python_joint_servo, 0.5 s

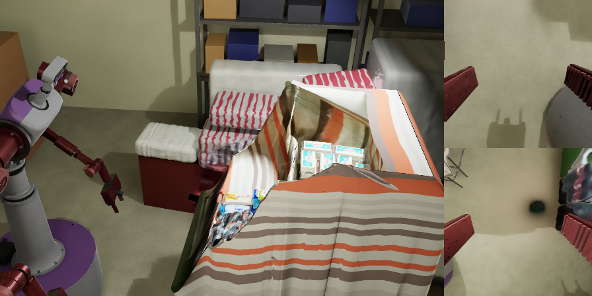R joints 113 -2 -66 -84 83 75 -11, 529 -788 -120, 35 -12 -93, 5 -99 15, 92. L joints 74 89 -77 -82 10 45 -17, 304 398 -616, 24 0 -97, -2 -100 0, 92. Base. Head 0 26. Camera 1030 -1582 1156, -6 82 -56, 100 7 0
right.servo_j([1.970, -0.038, -1.157, -1.472, 1.443, 1.307, -0.186])
right.gripper.move(0.092)
left.servo_j([1.289, 1.559, -1.351, -1.432, 0.175, 0.789, -0.290])
left.gripper.move(0.092)
base.move(0.000, 0.000, 0.000)
head.move(0.000, 0.451)

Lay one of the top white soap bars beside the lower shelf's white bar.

right.servo_j([2.004, 0.435, -1.084, -1.526, 1.847, 1.465, -0.214])
